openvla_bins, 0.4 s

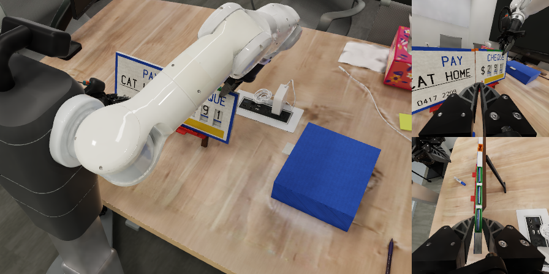R 57 -123 1197, -52 58 62, 45 -44 78, 12. L -206 -96 1210, 86 -11 50, 48 53 -70, 0. Camera 1009, 0 -67 -74

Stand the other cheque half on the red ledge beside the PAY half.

121 127 132 128 128 128 0 128 128 128 128 128 128 0
